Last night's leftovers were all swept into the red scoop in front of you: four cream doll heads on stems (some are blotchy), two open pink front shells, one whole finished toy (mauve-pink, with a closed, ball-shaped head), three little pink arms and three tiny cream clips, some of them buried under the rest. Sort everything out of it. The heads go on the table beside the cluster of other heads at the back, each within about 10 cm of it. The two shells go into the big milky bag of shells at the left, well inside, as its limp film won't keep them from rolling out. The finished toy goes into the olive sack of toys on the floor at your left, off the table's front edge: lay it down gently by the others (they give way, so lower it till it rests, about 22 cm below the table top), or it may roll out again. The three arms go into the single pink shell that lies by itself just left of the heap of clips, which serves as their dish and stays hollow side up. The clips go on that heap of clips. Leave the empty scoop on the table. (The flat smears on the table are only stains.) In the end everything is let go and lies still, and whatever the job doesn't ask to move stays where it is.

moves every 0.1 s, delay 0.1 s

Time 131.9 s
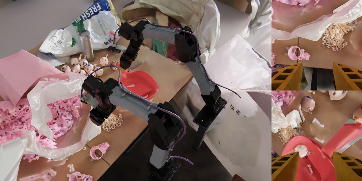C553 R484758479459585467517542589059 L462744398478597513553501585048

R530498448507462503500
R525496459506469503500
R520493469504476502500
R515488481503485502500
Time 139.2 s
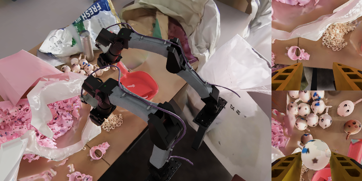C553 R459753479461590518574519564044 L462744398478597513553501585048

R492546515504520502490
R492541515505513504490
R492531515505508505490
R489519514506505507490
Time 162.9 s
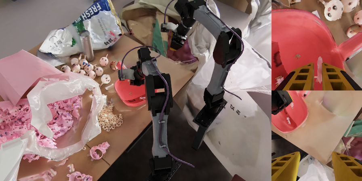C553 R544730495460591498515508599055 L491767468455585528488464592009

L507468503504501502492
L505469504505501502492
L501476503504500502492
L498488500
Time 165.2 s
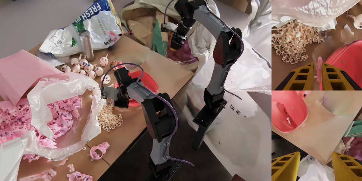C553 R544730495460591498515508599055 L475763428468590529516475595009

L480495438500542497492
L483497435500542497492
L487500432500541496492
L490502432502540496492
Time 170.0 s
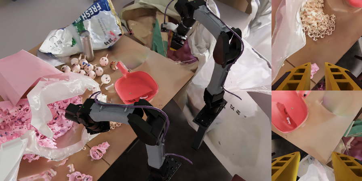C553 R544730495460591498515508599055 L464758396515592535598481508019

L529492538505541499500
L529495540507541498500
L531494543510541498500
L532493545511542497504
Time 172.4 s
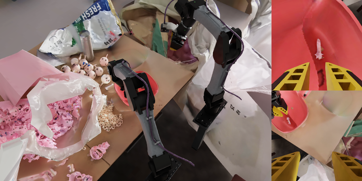C553 R544730495460591498515508599055 L503776452553584510517501401022

L506496500
L502497500
L500497500
L499497499
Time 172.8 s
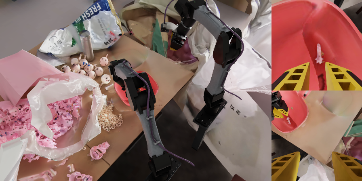C553 R544730495460591498515508599055 L505776453555583510516501401022

L499497499
L499498499
L499498499
L499498499
L499498499
L499498499
L499498499
L500498499
L504501500494499498500
L509504501487499496500
L511508502487499496500
L515520499487500496500
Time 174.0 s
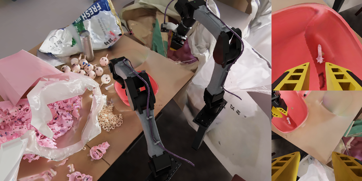C553 R544730495460591498515508599055 L505773454555583509517500401022

L518529492487500496500
L516531494490500497500
L514531495492500497500
L513533495493500498500
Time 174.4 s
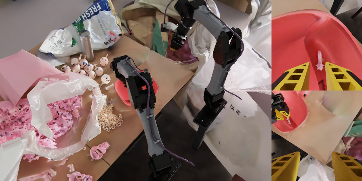C553 R544730495460591498515508599055 L509775454557582504517493402022

L509530499496500498500
L506526501497500499500
L504522503
L503521502
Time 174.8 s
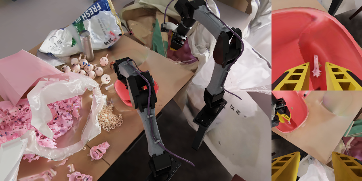C553 R544730495460591498515508599055 L511778453557582502517490402022

L504521501497500499500
L504521501497500499500
L504518500497500499477
L503512500498500499477
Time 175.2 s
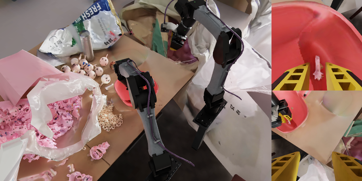C553 R544730495460591498515508599055 L511781453557582501517489402014

L501505500499500499494
L500505499
L500504499
L499504499
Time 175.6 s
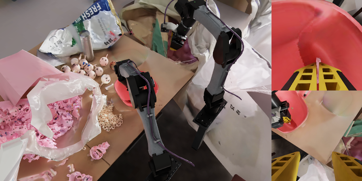C553 R544730495460591498515508599055 L512782454558581501517489402000

L494496499
L489487499
L487471498
L487455498
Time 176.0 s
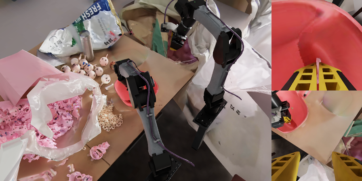C553 R544730495460591498515508599055 L512781454559581499517487402000

L488441496503501502500
L488436492503500502500
L490443489504500502500
L491446490506500502500
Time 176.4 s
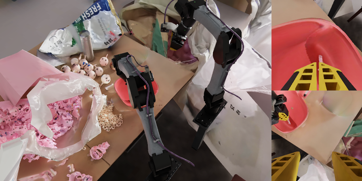C553 R544730495460591498515508599055 L510772456559581500517488402000

L492453491507501503500
L492457494508501503500
L492461496507500503500
L492464496507500503500
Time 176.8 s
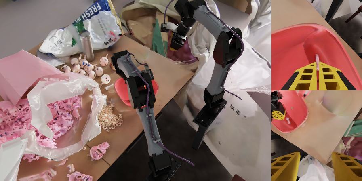C553 R544730495460591498515508599055 L510769454559580499516487402000

L491465497507500503500
L491465497507500503500
L492467498507500503500
L495474498505500503500
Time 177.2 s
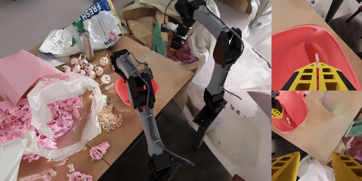C553 R544730495460591498515508599055 L509765454559581502517490402000

L499486497
L501497497
L502503497
L501504497
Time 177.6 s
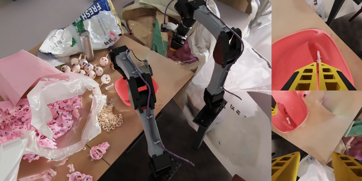C553 R544730495460591498515508599055 L508759454557582506517496402000

L502504497
L502504498
L502503498
L502503498
L501503498
L501503498
L501503498
L501503498
L501503498
L501503498
L501503498
L501516500493501505514
L501530502488501511512
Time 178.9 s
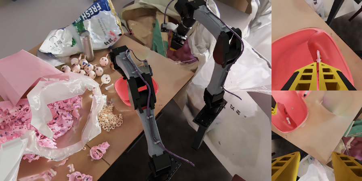C553 R544730495460591498515508599055 L507759454556583506517495402002

L501541505485502516519
L503545507484502518510
L504537504487501514505
L503529500489499509500
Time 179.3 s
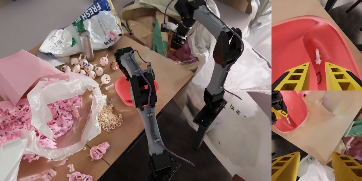C553 R544730495460591498515508599055 L509771455546589492515483403022

L500517499494498505500
L498509501497499503500
L499505502
L500505503
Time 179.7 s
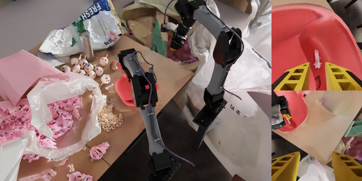C553 R544730495460591498515508599055 L509775454541590486516477404022

L500505503
L501504503
L501503502
L501501502
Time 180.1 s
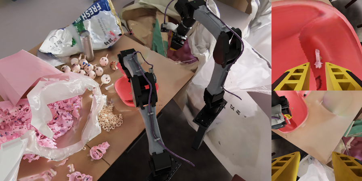C553 R544730495460591498515508599055 L509776454541590485517477404022

hold
hold
hold
hold
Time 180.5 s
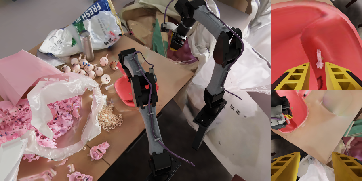C553 R544730495460591498515508599055 L509776455540590485517477404022

hold
L501507498498500500500
L501513497496500499500
L503517496496500499500
L505518496
L506515496
L507516498
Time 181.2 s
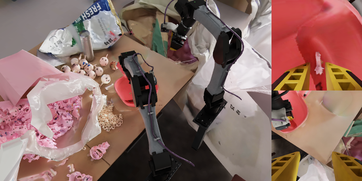C553 R544730495460591498515508599055 L510781453541589480516471406022

L503512504505500501500
L499506511508499502500
L499506511508500502500
L499506511507500502500
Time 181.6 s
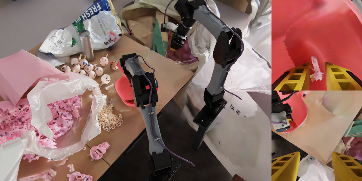C553 R544730495460591498515508599055 L512783450542588477516468407022

L499506511507500502500
L499506511507500502500
L499506511507500502478
L499506511507500502478
L499507514508500502492
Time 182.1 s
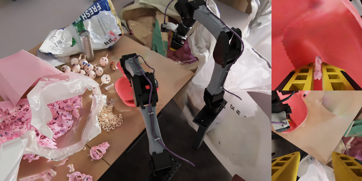C553 R544730495460591498515508599055 L512783450542588476517467407009

L499507514508500502492
L499507514508500501491
L499507514508501501492
L499507514508501501491
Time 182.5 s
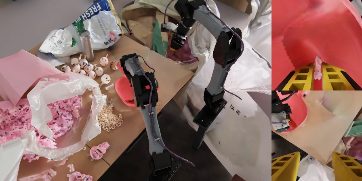C553 R544730495460591498515508599055 L512783450542588477517467407009

L499507514508501501492
L499507514508500501491
L499507514508500501492
L499507514507501501492
L499507514507501501492
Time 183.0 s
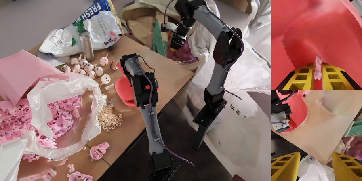C553 R544730495460591498515508599055 L512783450542588477517468407009

L499506514507501501491
L499506514507500501491
L499506514507500501492
L499507514507501501492
L499507514507501501492
L499507514507501501492
L495497515507501501492
L491488517507501501491
L490471517511501502491
L491457513513501502491
L492447504513501502492
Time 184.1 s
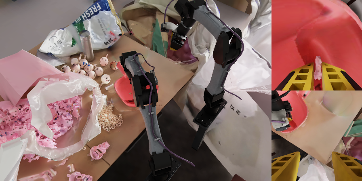C553 R544730495460591498515508599055 L511780453541590482517473405009

L492432505517501502492
L492433504518501502491
L494444502515501501491
L495464500509500500492
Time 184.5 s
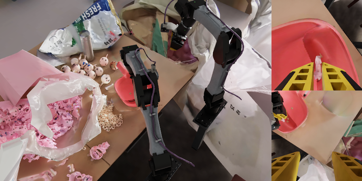C553 R544730495460591498515508599055 L510766455538592492517485403009

L495480499505500499491
L495485499504500499492
L495485500504500499491
L495485500505500499491
L495485500505500499492
L495485500504500499492
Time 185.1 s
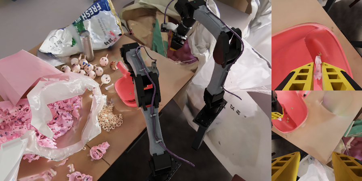C553 R544730495460591498515508599055 L510763455537593494517488402009

L497486500504499499492
L500489500503500499491
L502492500
L502496500
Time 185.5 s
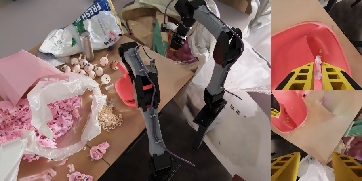C553 R544730495460591498515508599055 L508760455537593498517491402009

hold
hold
hold
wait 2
L501502499
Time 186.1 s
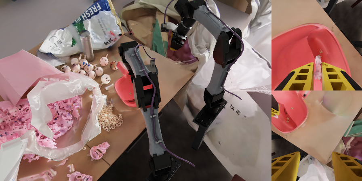C553 R544730495460591498515508599055 L509759455538593499517492402009

L501503498
L501503498
L501503498
L501503498
L494503489497492501492
L487504479496484503492
L476503469496474506492
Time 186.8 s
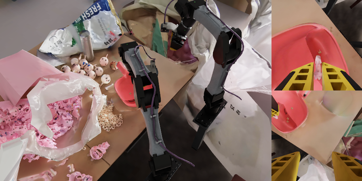C553 R544730495460591498515508599055 L509760452539592495518487403009

L463498473501466511492
L454498480505463516492
L451503484505461519492
L451508485504461519492
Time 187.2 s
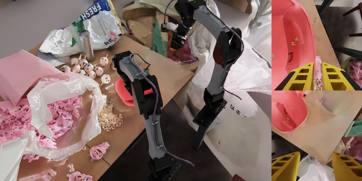C553 R544730495460591498515508599055 L504759434538592494547475415009

L450510484504460519492
L448509482506459519492
L446507481507459518492
L445505481508459518492
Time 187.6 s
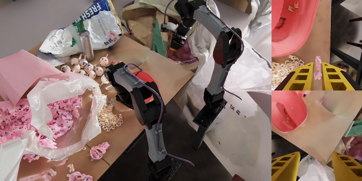C553 R544730495460591498515508599055 L495760420530595500578475442009

L445505481508459518492
L445506479508459518492
L444506478507460518492
L443505477507460518492
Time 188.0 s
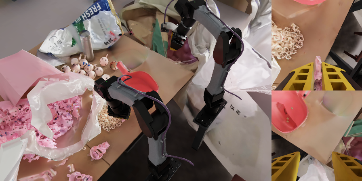C553 R544730495460591498515508599055 L485761406522597509596481478009

L442505476506460518492
L438504468507459517492
L433504462508459517492
L430503455509460517492
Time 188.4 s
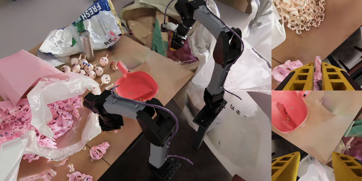C553 R544730495460591498515508599055 L475762393512598515597485519009

L430503454509461517492
L437507463508468516492
L443512472508475516492
L455517489506485515492
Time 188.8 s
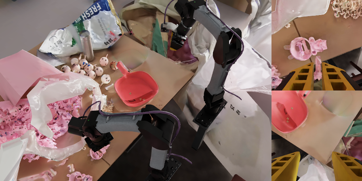C553 R544730495460591498515508599055 L462764375501598520582487556009

L464521500505492514492
L468521506504496513492
L469520506503497512492
L469518506503498513492
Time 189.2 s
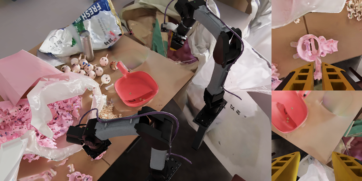C553 R544730495460591498515508599055 L460769372498597522577487562009

L469517506503498513492
L471518506502498512492
L470517506502498512492
L471514505502498512492
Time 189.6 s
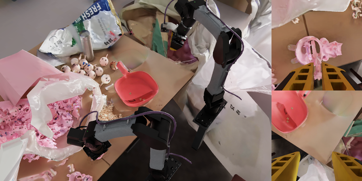C553 R544730495460591498515508599055 L460773372497597523577487562009

L472510505502498512492
L472507505502498512492
L473506505502498512492
L474506504502498511492
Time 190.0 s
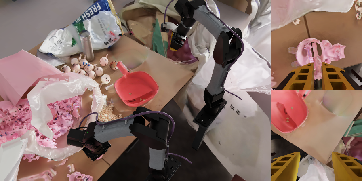C553 R544730495460591498515508599055 L459774372496597523577488562009

L475506504502498511492
L475504504502499511492
L476501504502499511492
L477498504502499510492
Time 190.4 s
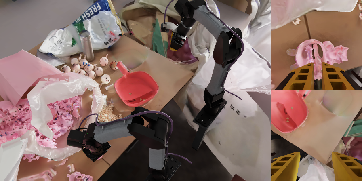C553 R544730495460591498515508599055 L458776372496597523577489563009

L481498503501500509492
L485498502501500507492
L489498502500500505492
L494499501
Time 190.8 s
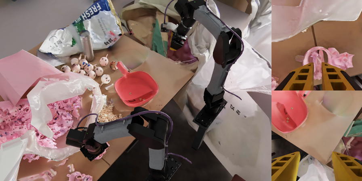C553 R544730495460591498515508599055 L454776373489596524577493563009

L497500500
hold
hold
hold
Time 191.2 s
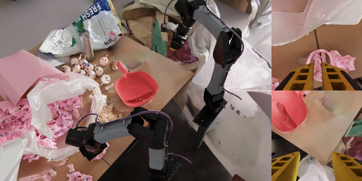C553 R544730495460591498515508599055 L453776373487596525577494563009

hold
L500500498499500500514
L500500499500500500511
L501500499500500500508
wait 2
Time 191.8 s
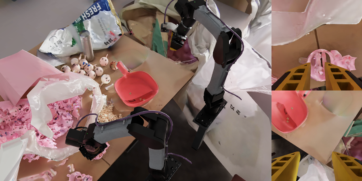C553 R544730495460591498515508599055 L453776373487596524577494563019

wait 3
L503484499
L504467498
L516457519498499499500
L526450540497498500500
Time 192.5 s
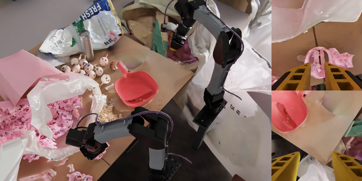C553 R544730495460591498515508599055 L454774373489596524577493564019

L540455559495497498500
L548463563494495495500
L547472560493490494506
L546476558492488495506
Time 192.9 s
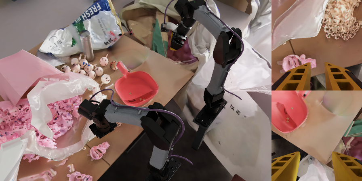C553 R544730495460591498515508599055 L466762394491597521580495559020

L545484559492487495505
L544492560490487495500
L543497559490486495500
L543496560490486496500
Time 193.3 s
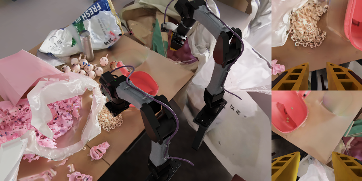C553 R544730495460591498515508599055 L482758417495599514578495562026

L543494560491487497500
L543494560490488497500
L542504556491489498505
L541515551491491498505
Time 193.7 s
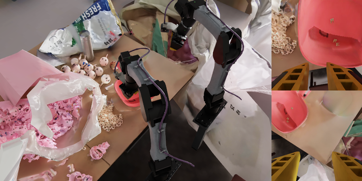C553 R544730495460591498515508599055 L496758442499600508575496567027

L529531528492492499500
L515540512493494500500
L503536500496495501500
L498532502499496501500
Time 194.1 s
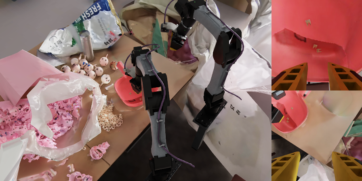C553 R544730495460591498515508599055 L506768452501600501572499570030

L497521503500497502500
L496512505
L497506504
L497505501
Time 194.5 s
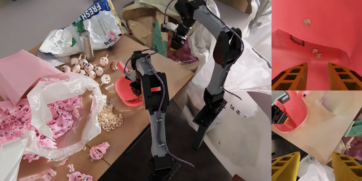C553 R544730495460591498515508599055 L506773452501600501570499571030

L497505500
L497505499
L497505499
L498503499
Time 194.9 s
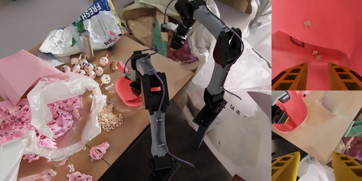C553 R544730495460591498515508599055 L506774453500600501570499572030

hold
hold
hold
hold
